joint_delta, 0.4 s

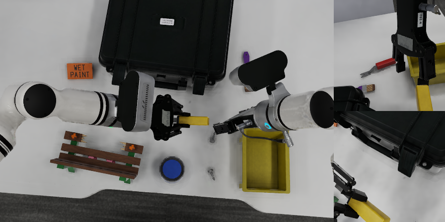R joints 32 119 -87 -75 35 87 -14, 355 -114 112, 10 32 -94, 54 -81 -22, 61. L joints -33 -107 114 65 -83 -54 85, 342 -10 130, 12 -73 -67, -99 -4 -14, 18. Camera 156 3 975, 23 2 -97, 10 -99 0

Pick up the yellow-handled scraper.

L585565381652418390700482
